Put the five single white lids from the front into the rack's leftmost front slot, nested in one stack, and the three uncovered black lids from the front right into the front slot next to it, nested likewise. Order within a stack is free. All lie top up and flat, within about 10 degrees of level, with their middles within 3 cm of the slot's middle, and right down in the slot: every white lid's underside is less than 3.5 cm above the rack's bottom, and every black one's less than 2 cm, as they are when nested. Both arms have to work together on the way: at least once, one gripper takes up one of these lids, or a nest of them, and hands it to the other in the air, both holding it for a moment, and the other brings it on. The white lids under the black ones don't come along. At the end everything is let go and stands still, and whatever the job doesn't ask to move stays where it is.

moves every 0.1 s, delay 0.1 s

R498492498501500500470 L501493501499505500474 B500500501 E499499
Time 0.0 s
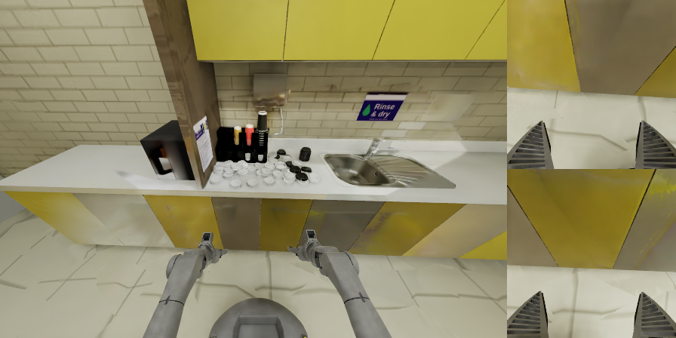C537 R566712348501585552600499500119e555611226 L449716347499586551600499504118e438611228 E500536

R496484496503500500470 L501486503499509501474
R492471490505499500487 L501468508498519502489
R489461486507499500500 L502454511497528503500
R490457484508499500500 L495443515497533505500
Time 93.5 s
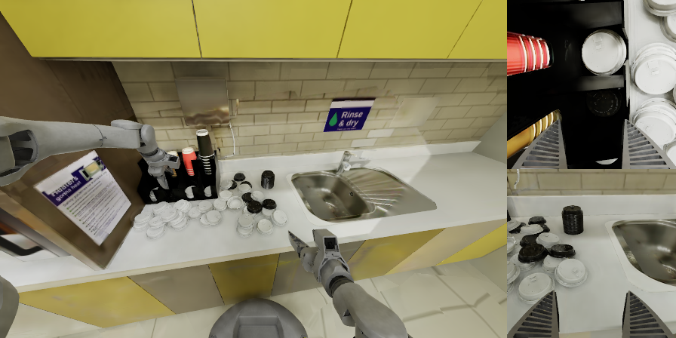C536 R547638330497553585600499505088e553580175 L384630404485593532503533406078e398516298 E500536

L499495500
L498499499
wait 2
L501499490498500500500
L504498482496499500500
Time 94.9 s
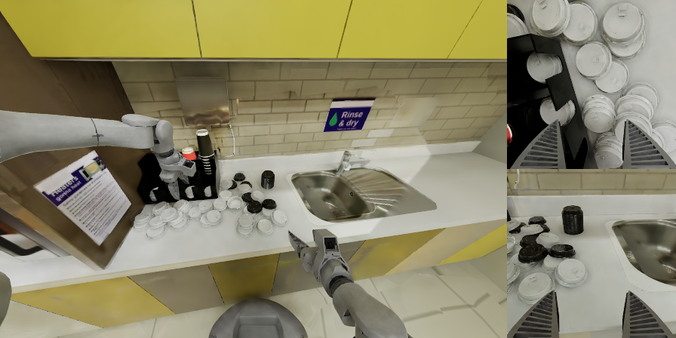C536 R547638330497553585600499505088e553580175 L419628378489597520480518404082e395509292 E500536

L573506490499517501500
L575507492499517501500
L576509495498517500500
L576510497497517500500
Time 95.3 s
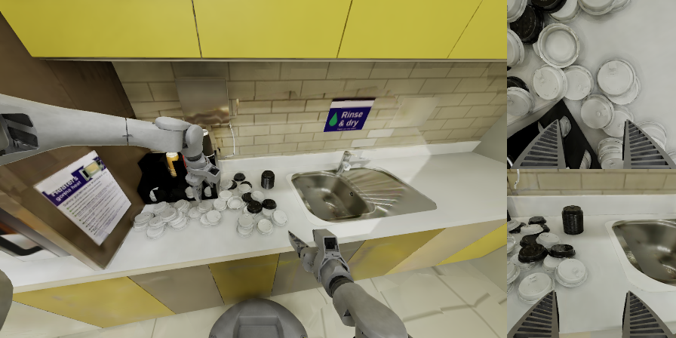C536 R547638330497553585600499505088e553580175 L449630376493597521457516411082e405508301 E500536

L576512500497517501500
L576512502498517501500
L576513503498517501500
L575513503497517501500
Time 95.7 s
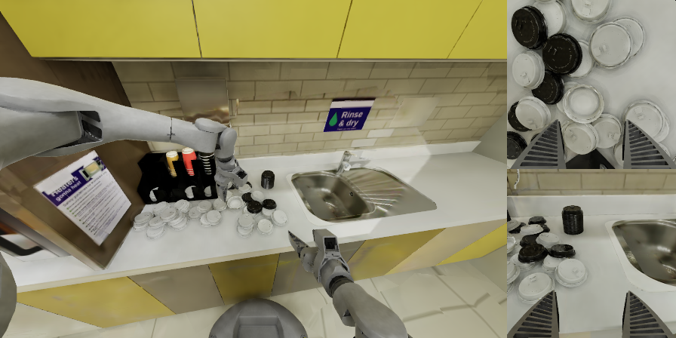C536 R547638330497553585600499505088e553580175 L478634379497598520438514423082e423511312 E500536

L564520501497514501500
L553527498498510500500
L533528497499506500500e534512507
L519525496e524508504
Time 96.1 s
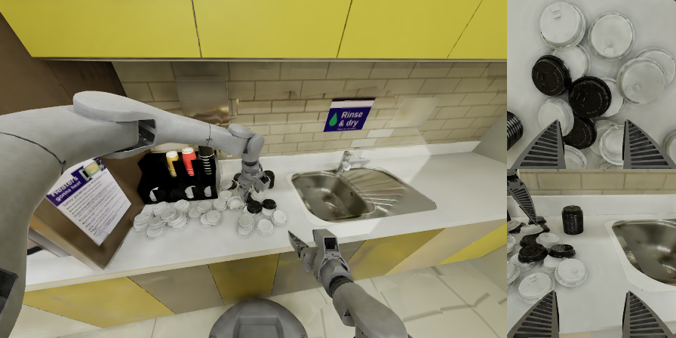C536 R547638330497553585600499505088e553580175 L499642379500598518427512433082e439515318 E500536

L507513498
L503504498
L499502498
L499502498
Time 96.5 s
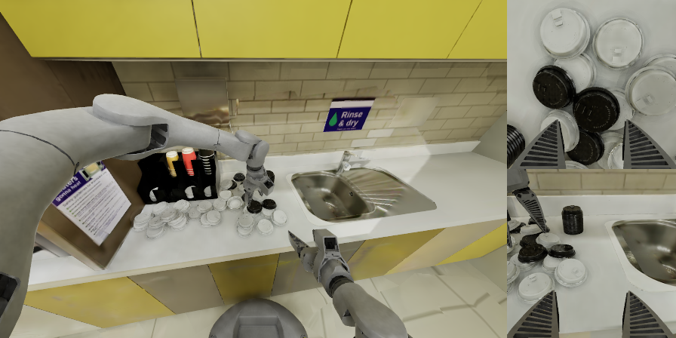C536 R547638330497553585600499505088e553580175 L501645379499598518427512433082e443517319 E500536

L499502498
L499502498
L500502498
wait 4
L500507500
L500513500
L499517501
L499518501
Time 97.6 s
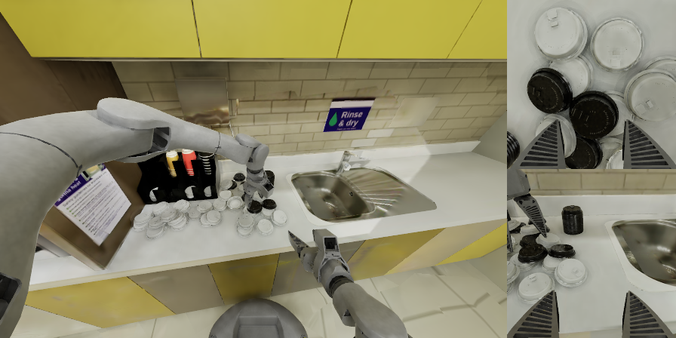C536 R547638330497553585600499505088e553580175 L501650379500598518427512433082e444519319 E500536

L499516500
L500514500
L500511501
L500510501
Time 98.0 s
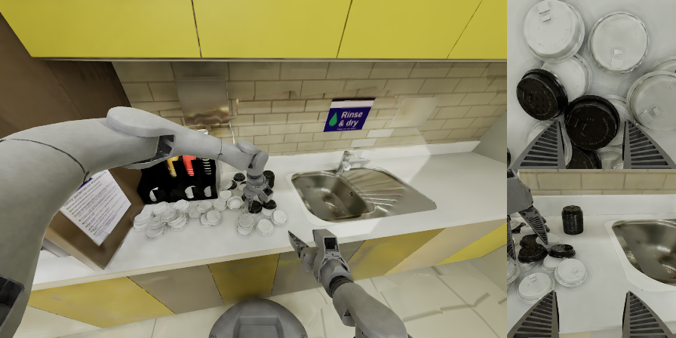C536 R547638330497553585600499505088e553580175 L501655378499598518427512433082e445523319 E500536

L500506502500500500495
L500502501500500500495
L500499501501500500492
L500499501501500500492
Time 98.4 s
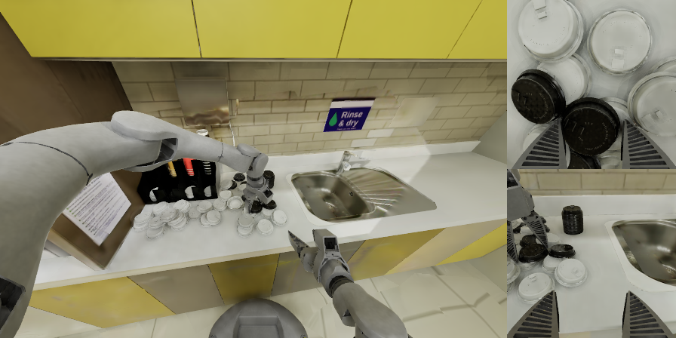C536 R547638330497553585600499505088e553580175 L501657378500598518427512433076e446524319 E500536

L499499502500500500492
L499499503500500500492
L499499502500500500495
L500499501500500500495
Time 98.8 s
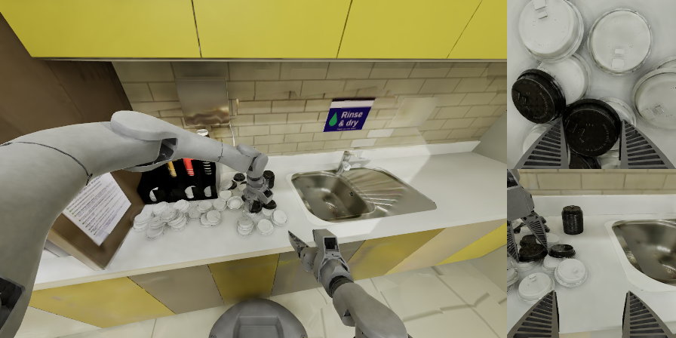C536 R547638330497553585600499505088e553580175 L501657379500598518427512433073e446524319 E500536

L500499501500500500506
L500491500
L499483499
L498466500
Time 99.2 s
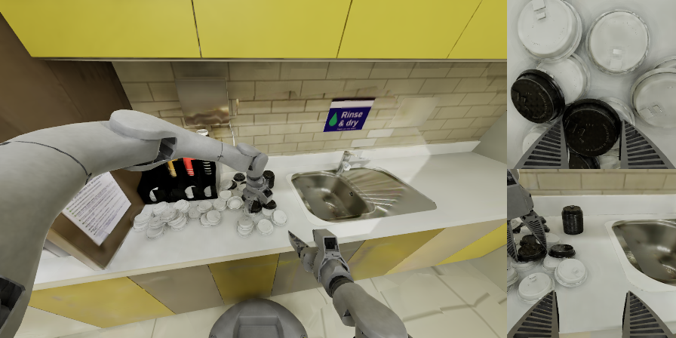C536 R547638330497553585600499505088e553580175 L501655378499598517427511433073e444521319 E500536

L494453502
L476455503502495500500
L459463501502490500500
L439474499502486500500
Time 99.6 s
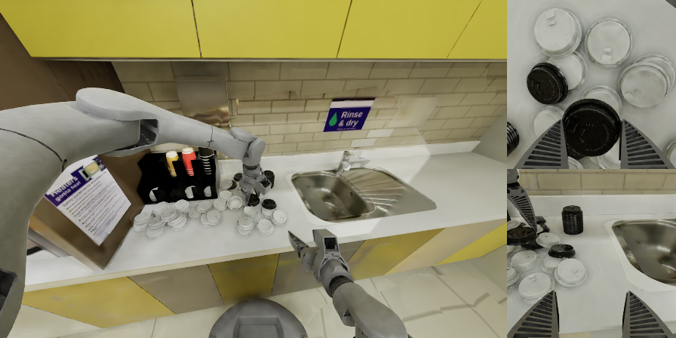C536 R547638330497553585600499505088e553580175 L493639377499598518430512429073e434512316 E500536

L427482498502484499500
L423485498502483499500
L424485498503482499500
L425486501503482499500
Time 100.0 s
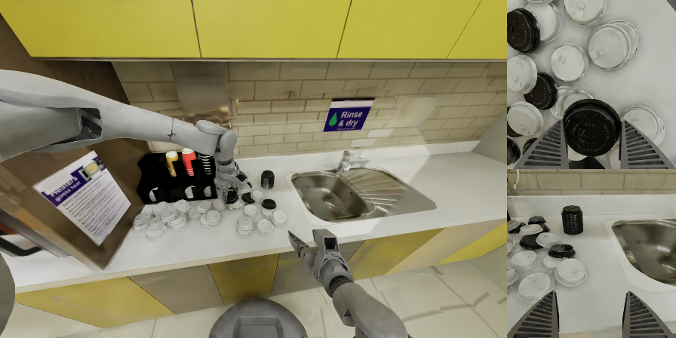C536 R547638330497553585600499505088e553580175 L463634374495598519448514416073e415507308 E500536

L424487503503483499500
L423488506503483499500
L423488508502482499500
L424489511502482499500
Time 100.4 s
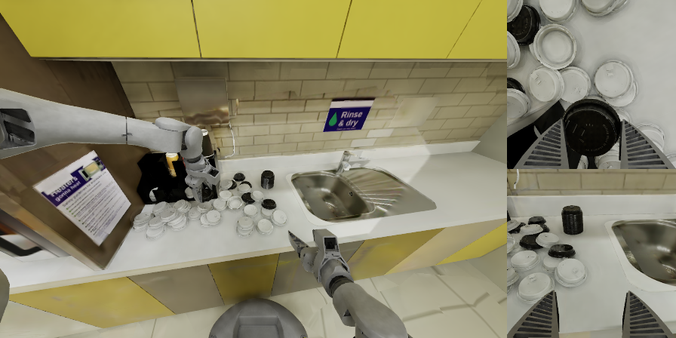C536 R547638330497553585600499505088e553580175 L433630375491598520469516406073e400506297 E500536

L425491513502483500500
L425492514502483500500
L425493515502484499500
L431495521503485499500
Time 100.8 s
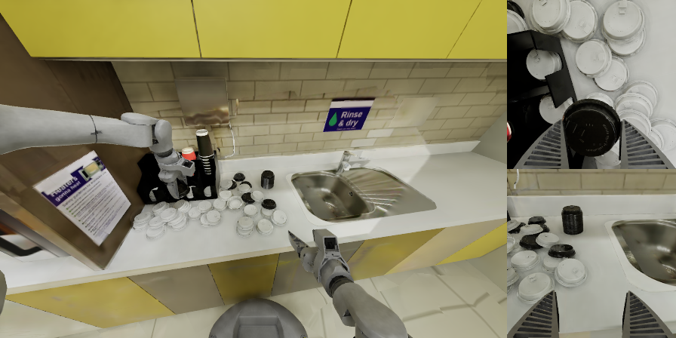C536 R547638330497553585600499505088e553580175 L403627381487597520492519402073e394507291 E500536

L438496526504487500500
L460499541507493500500
L478501553509498500500
L491503542507500500500
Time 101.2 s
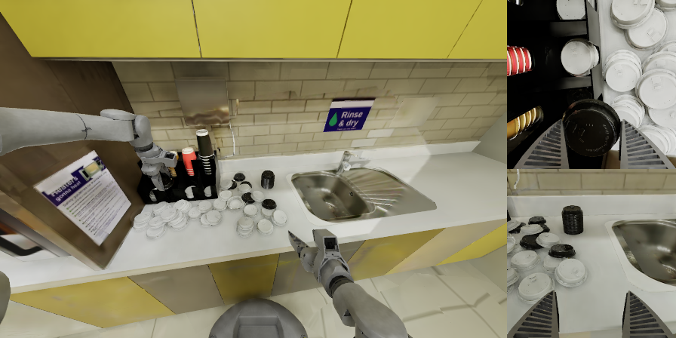C536 R547638330496553585600499505088e553580175 L385625397485595528504529404073e396510294 E500536

L496504527504501500500
L499503513
L501501504
L502500501
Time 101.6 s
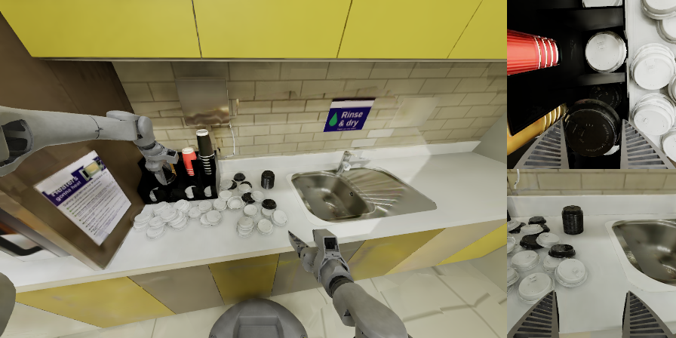C536 R547638330497553585600499505088e553580175 L383627404484594531503532405073e399512298 E500536

L502499501
L502499502
L501499502
hold
hold
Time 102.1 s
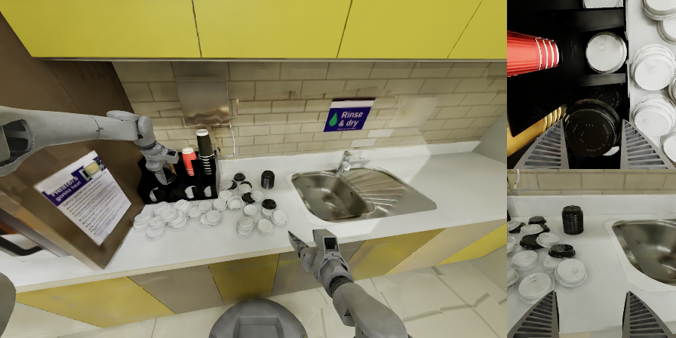C536 R547638330497553585600499505088e553580175 L384627404485594531503532405073e399513298 E500536

hold
L500508500501501500500
L501517500502502500500
L501536497503504501500
L500549496504506501500
L500549493503505500500
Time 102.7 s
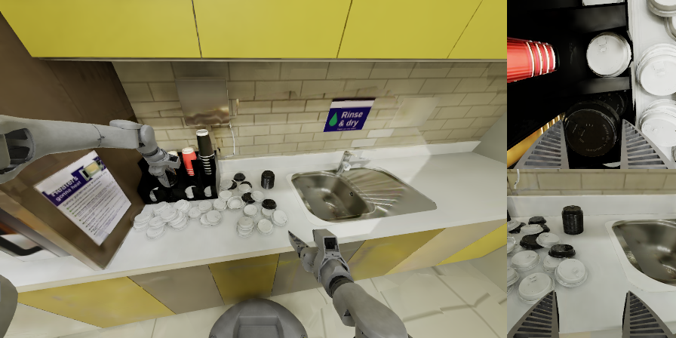C536 R547638330497553585600499505088e553580175 L385637406486592538498538408072e398517298 E500536

L500541493502504500500
L499530495
L497524496500501501500
L498519499e501513502
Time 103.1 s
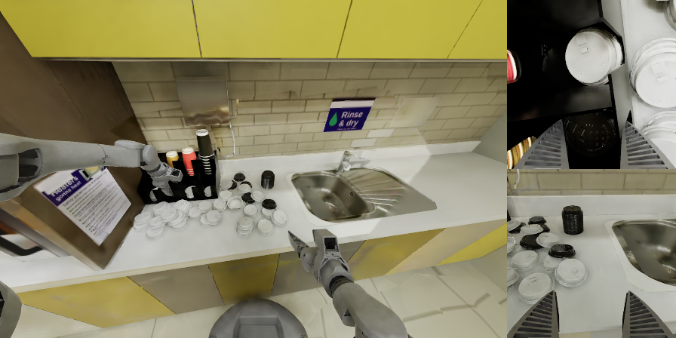C536 R547638330497553585600499505088e553580175 L385650405488590541495541409072e398524298 E500536

L499517499
L498513496
L499505498
hold
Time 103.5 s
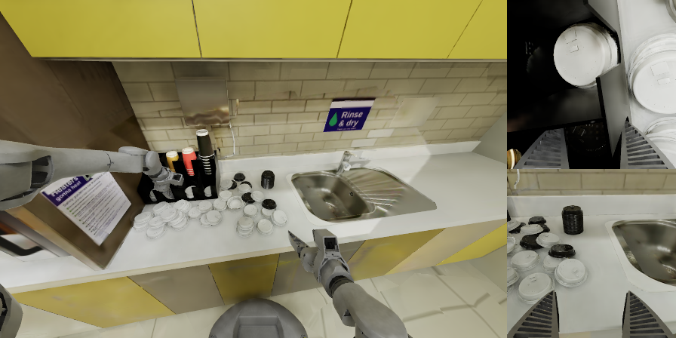C536 R547638330497553585600499505088e553580175 L384654405488591541494540409072e398527299 E500536

hold
L499501502
L499502504
L500502504
L501501503
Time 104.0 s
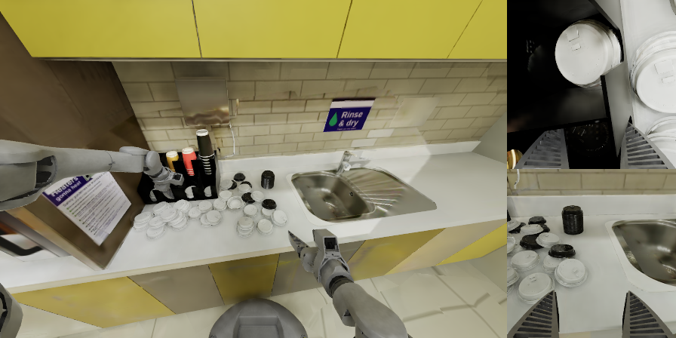C536 R547638330497553585600499505088e553580175 L384654406487590541494540409072e399527300 E500536

L500500501500500500514
L500500500500500500508
L500495499
L500490499
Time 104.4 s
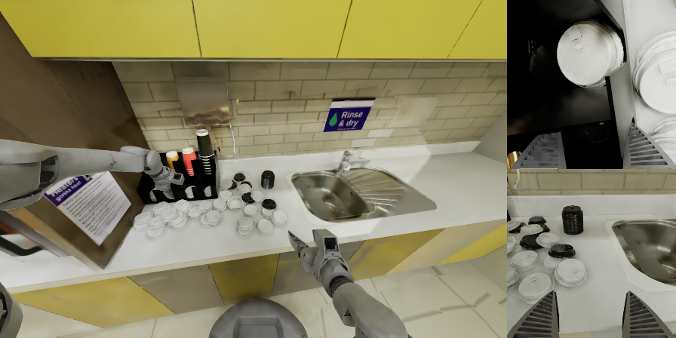C536 R547638330497553585600499505088e553580175 L385654406488591541494540409081e399527300 E500536

L499477499
L497466498499499501500
L495453497496495501500
L494444497494492500500
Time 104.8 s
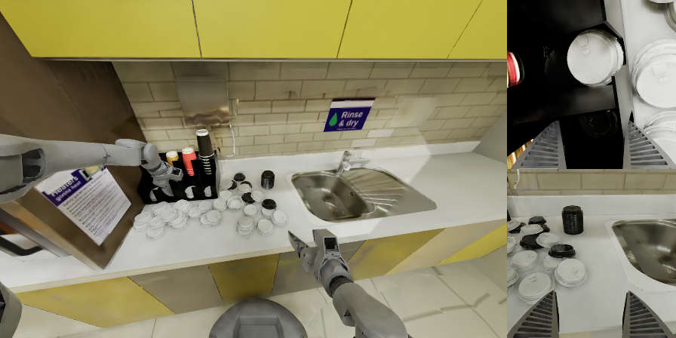C536 R547638330497553585600499505088e553580175 L384643404487592537496537407081e398521298 E500536

L497453501496494500500
L497465504498496500500
L498483502499497500500
L499492502
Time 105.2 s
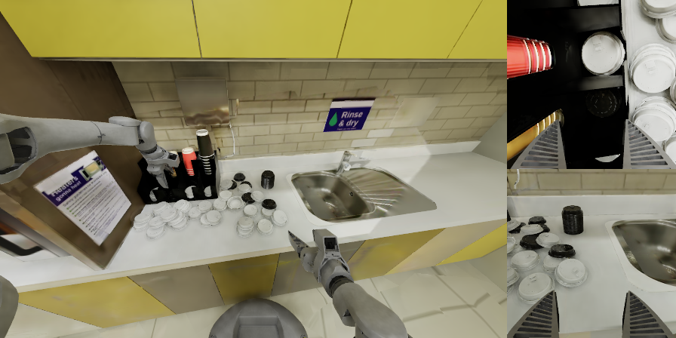C536 R547638330497553585600499505088e553580175 L384629404485594532502532405081e399515298 E500536

L499498500
L499498500
L498498500
L498498500
L499499500
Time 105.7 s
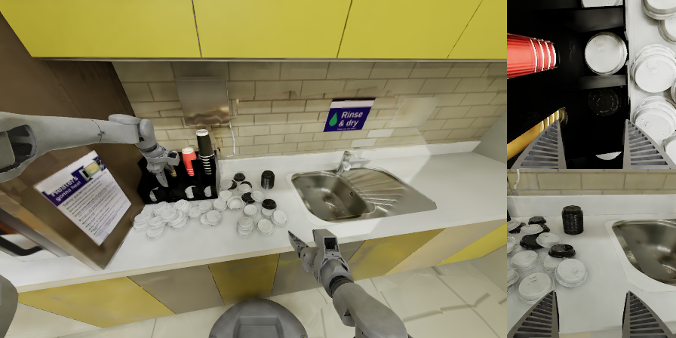C536 R547638330497553585600499505088e553580175 L384629404485594532502532405081e399515298 E500536

hold
hold
hold
R495501507
R490503514500501501500
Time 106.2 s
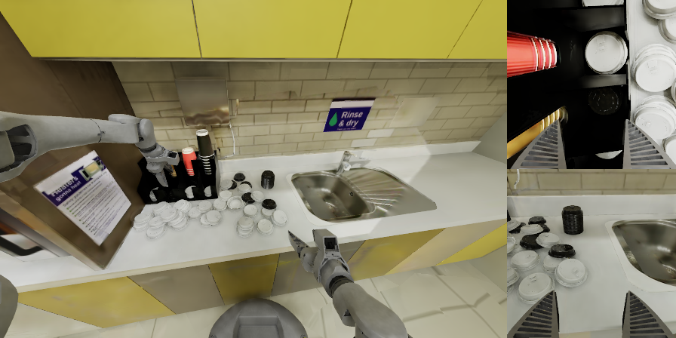C536 R546638331496553585600499505088e552582177 L384629404485594532503532405081e399514298 E500536

R480505532500503501500
R472507547500504501500
R466506559501505501500
R463505565501505501500
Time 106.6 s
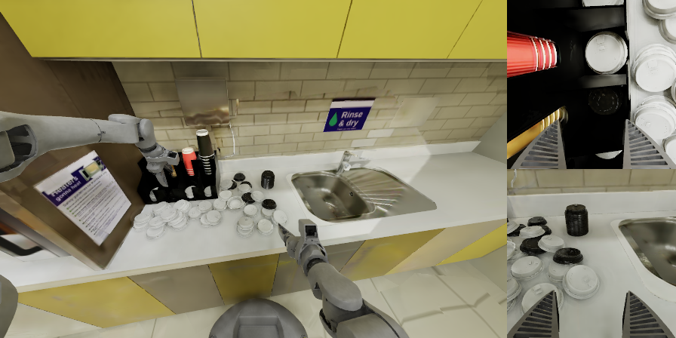C536 R535642346500554584600500500088e544592192 L384629404485594532503532405081e399514298 E500536

R463504563501505501500
R466503559502505501500
R474501542502503502500e487511542
R483498529e499510530
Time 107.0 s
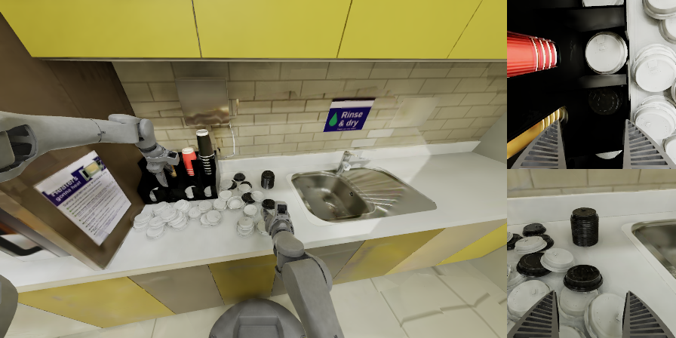C536 R522645367504553584600502494088e533599211 L384629404485594532503532405081e399514298 E500536

R493498515
R497498506
R498498501
hold
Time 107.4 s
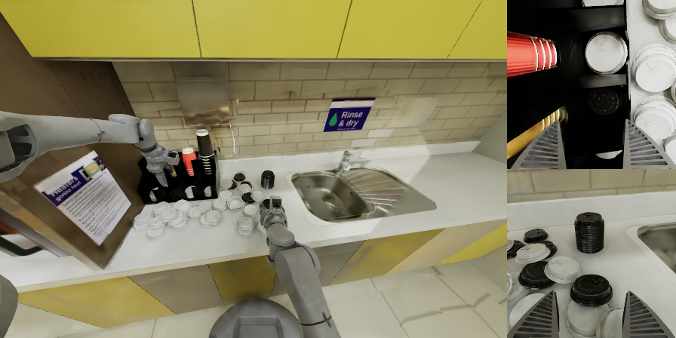C536 R521645371504553585600502494088e532601217 L384629404485594532503532405081e399514298 E500536

hold
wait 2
R500505507499501500500
R501510513
R502515521
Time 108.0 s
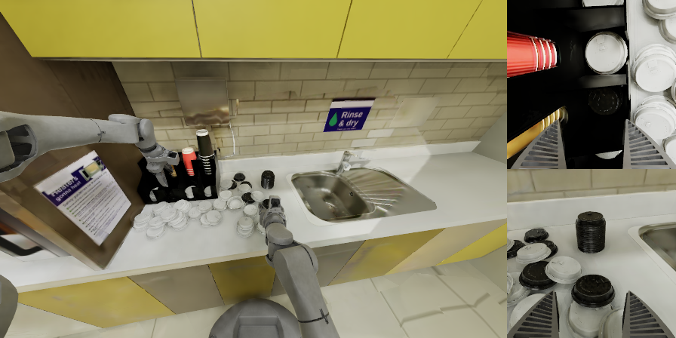C536 R520647373504553584600502493088e533601220 L384629404485594532503532405081e399514298 E500536

R502518526499500500500e509510530
R501514523e512510527
R506509519
R504508515
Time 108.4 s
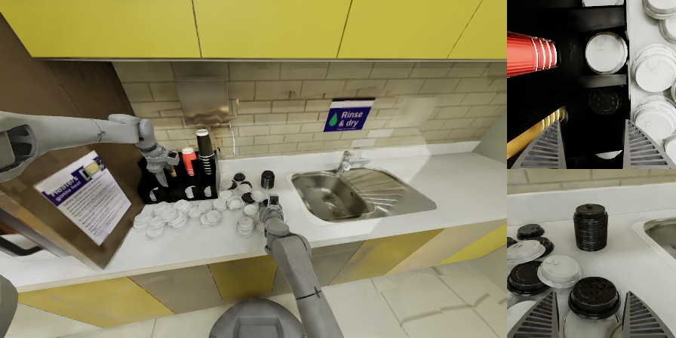C536 R520653381504554584600502494088e535604228 L384629404485594532503532405081e399514298 E500536

R503508513
R501507511e509505514
R501507510e511505514
R503503507500500499494
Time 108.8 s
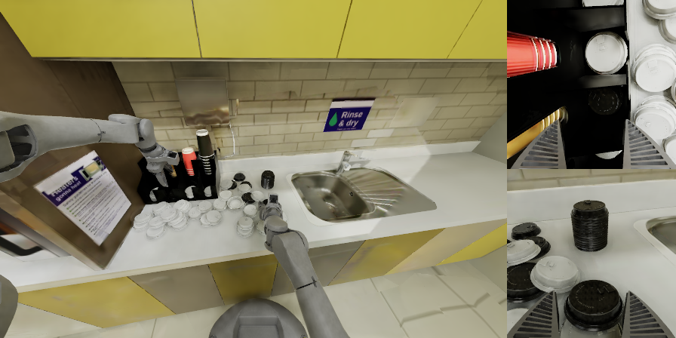C536 R521657385504554584600503493088e536605232 L384629404485594532503532405081e399514298 E500536

R502500503500500499494
R501501501500500499488
R500502500499500500488
R500501500499500500488e507503503
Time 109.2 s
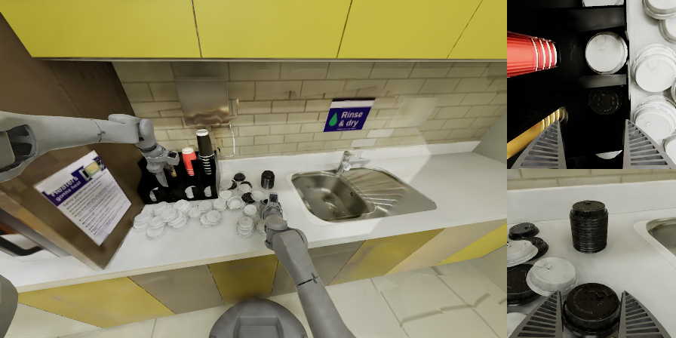C536 R521657386505554584600502493072e538606234 L384629404485594532503532405081e399514298 E500536

R501501499500500500488e507503502
R502500500500500499488
R500500500500500500494
R499501499500500500494
